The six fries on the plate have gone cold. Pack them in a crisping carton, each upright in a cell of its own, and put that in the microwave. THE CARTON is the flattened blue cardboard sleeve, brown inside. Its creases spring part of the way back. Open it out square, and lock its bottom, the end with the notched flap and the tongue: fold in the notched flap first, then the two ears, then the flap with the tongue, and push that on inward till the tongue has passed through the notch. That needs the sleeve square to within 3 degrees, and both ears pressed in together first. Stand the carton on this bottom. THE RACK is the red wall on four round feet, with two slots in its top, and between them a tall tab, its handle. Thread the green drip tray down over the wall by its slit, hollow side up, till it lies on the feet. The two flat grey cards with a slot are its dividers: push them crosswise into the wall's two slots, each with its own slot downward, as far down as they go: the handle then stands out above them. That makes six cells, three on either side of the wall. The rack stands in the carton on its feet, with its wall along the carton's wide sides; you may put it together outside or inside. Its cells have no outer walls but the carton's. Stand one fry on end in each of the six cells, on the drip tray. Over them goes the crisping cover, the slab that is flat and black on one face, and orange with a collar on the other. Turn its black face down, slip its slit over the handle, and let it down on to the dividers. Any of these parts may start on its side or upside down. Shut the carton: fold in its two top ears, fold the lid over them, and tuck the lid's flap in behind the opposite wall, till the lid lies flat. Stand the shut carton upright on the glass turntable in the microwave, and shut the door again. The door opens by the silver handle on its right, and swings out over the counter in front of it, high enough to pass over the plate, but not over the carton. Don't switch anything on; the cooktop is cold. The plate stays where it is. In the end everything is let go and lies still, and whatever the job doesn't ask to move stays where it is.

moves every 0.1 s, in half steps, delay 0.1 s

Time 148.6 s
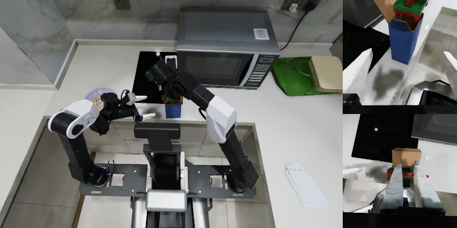C560 R498654379498567575600499503019 L471685366588528538540500408101

R507516503
R507512500
R505508501
R505502501
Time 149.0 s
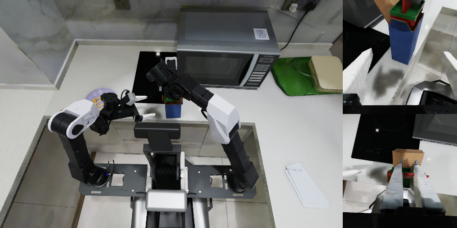C560 R498657380497566575600500504019 L471685366588528538540500408101

R505498501
R504500502
R504500502
R504502502
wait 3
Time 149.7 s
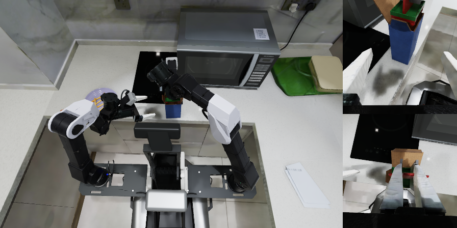C560 R498657380497566575600500504019 L471685366588528538540500408101

hold
R501506502
R504512502
R505518501
R504520500
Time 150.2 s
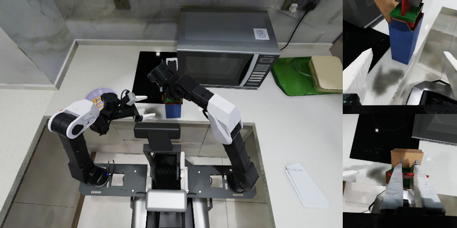C560 R498658381497566575600500504019 L471685366588528538540500408101

R502520499
R501518497
R501514497
R499514498
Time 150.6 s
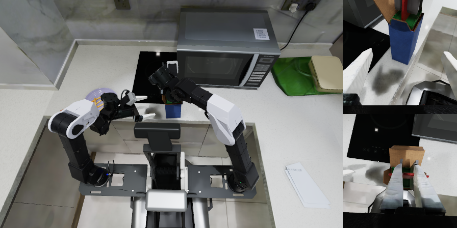C560 R499662381497566575600500503019 L471685366588528538540500408101

R499514498
R499516498
R499510498
hold
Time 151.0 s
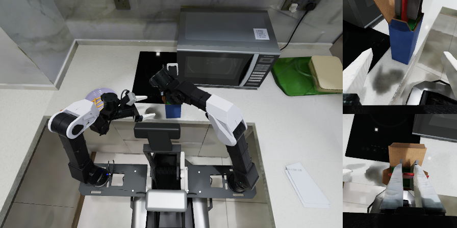C560 R499665381497566575600500503019 L471685366588528538540500408101

hold
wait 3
R500514500
R500528500498500501490
R503544498
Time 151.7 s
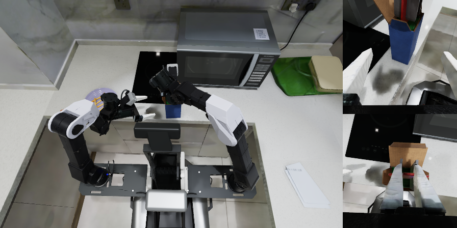C560 R499667381497566575600501504019 L471685366588528538540500408101

R502550499
R503554498
R502556499
R503556498
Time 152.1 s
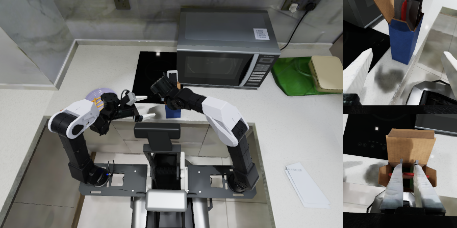C560 R499677381497566575600501504019 L471685366588528538540500408101

R502552499
R502542499
R502534499
R500530500
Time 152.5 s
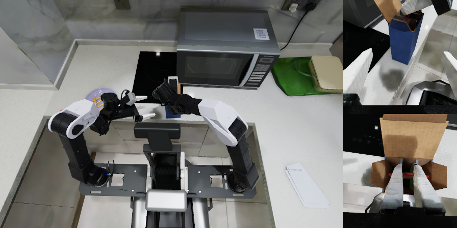C560 R499685381497566575600501504019 L471685366588528538540500408101

R500528500
R500524500
R502522499
R500520500
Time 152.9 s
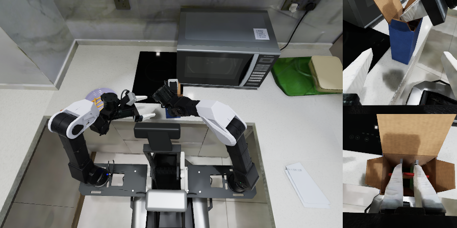C560 R499688381497566575600501504019 L471685366588528538540500408101

R500520500
R500520500
R500514500
R500508500
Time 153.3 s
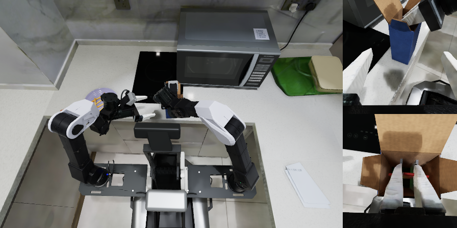C560 R499691381497566575600501504019 L471685366588528538540500408101

R500504500
hold
R500504500
R500504500
R500502500500500500515
R500502500500500500515
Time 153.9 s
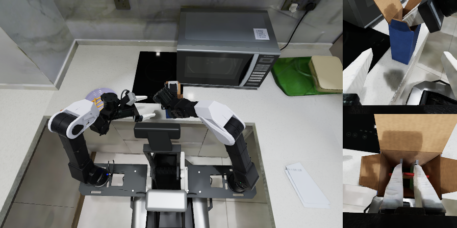C560 R499692381497566575600501504021 L471685366588528538540500408101

R500502500500500500510
hold
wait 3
R500488493
R500474488
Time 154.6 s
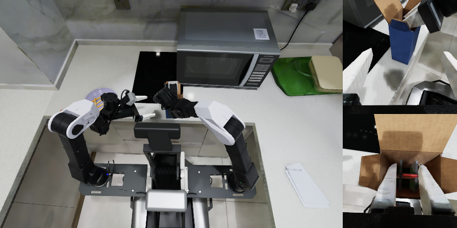C560 R499692381497567575600501504033 L471685366588528538540500408101

R499452479
R496432474
R497420467
R496414463
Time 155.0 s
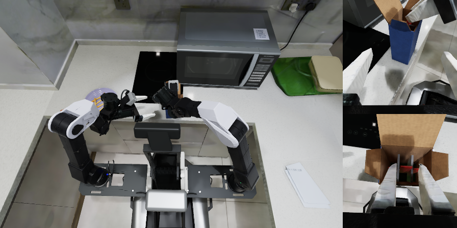C560 R500687377498568573600499503033 L471685366588528538540500408101

R497440476
R495466491
R499490498
R500496500
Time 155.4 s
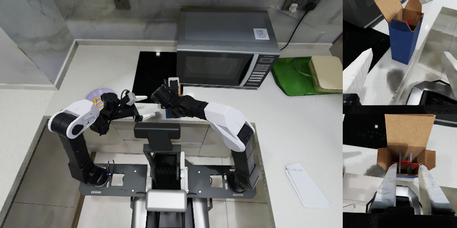C560 R500677372497567574600500504033 L471685366588528538540500408101

R500496500
R498496501
hold
hold
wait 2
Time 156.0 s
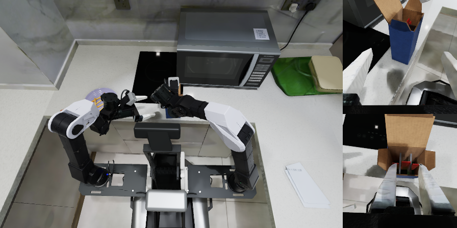C560 R500676373497567575600501504033 L471685366588528538540500408101

R513484502502484503512 L471508506495484503486
R526472505506468506512 L443516513489470504486
R532470507506482506506 L456510508492478502492
R536470506508482509512 L452508510492478502484
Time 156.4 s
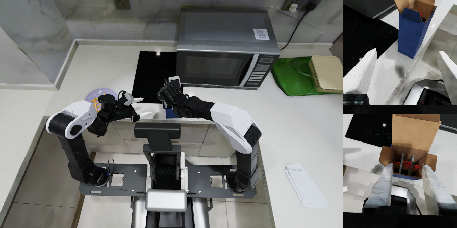C560 R500676373487566574599501517044 L466687367583532545549497413088

R532480507508468509512 L439514515487470505485
R535488505506482506506 L453510512491478505493
R537484508507482508513 L454508509492478502484
R534488506507468508512 L438514514489468504485
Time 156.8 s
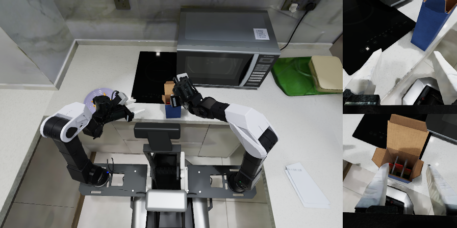C560 R505672374470562573594505534059 L456690370573538557563493423069

R536494506505484504506 L454510509490476503492
R537494508506484506513 L454508509490478503484
R532498507509468507513 L438514514487470505485
R536502509505484504506 L455506511493478504493
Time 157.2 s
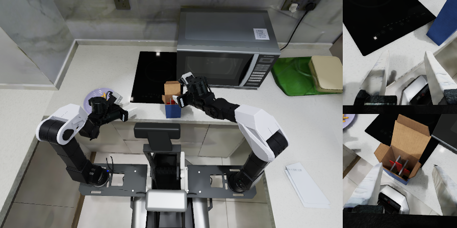C560 R509670374452557567584508553076 L446694372560546565577489437047

R538504510505484504512 L456504512495478503484
R532504507508468505512 L439512515489470504485
R534508510505484504507 L453508512492478502492
R537512511503484505507 L454504513493476504491
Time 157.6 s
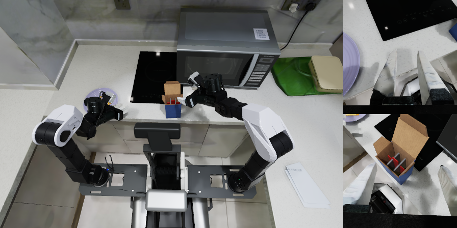C560 R514671375439553560573508567090 L436697374547553571587488452029

R534516506506468506506 L439510515489468504492
R532516511502484503500 L458504511494480501500
R535524512502484503500 L454506513493478504500
R532526507506468506500 L438514516490468506500
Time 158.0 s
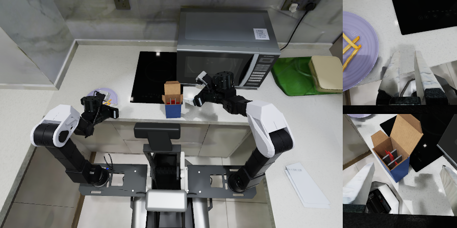C560 R519672376428548550560508580096 L427699376533558574594489468021

R532526511501484502500 L455508511492478502500
R534532514499484503500 L455508511492478502500
R533528508506468506500 L439516515487470505500
R532526514500484504500 L456512512490478503500
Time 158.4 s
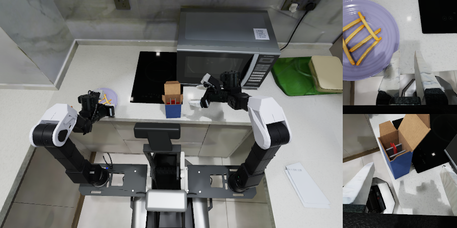C560 R522675376419544538545505589096 L419700378520563575598490483021

R533536516498484504500 L453510512492478502500
R533536508506470506500 L438514514489470504500
R530532515498484504500 L455512511490478503500
R527538514495486503500 L461510512492480502500
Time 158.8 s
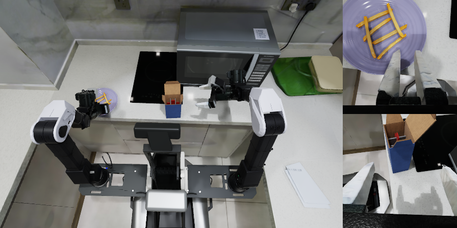C560 R529680377411540523526502597096 L407704381502570572600493504021

R524534509503476505500 L453510512490476503500
R526538512499480505500 L452512510490478503500
R519532512495492503500 L474506506497488502500
R514530508495492503500 L478504506497488502500
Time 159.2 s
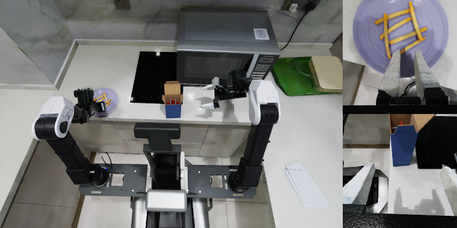C560 R532684378408537511512499599096 L400706382492574567599496517021

R514524503500488504500 L475506505497488502500
R516526507498490504500 L475506505497488502500
R514528508497494502500 L479506503496490500500
R511524507498494504500 L482502506496492500500
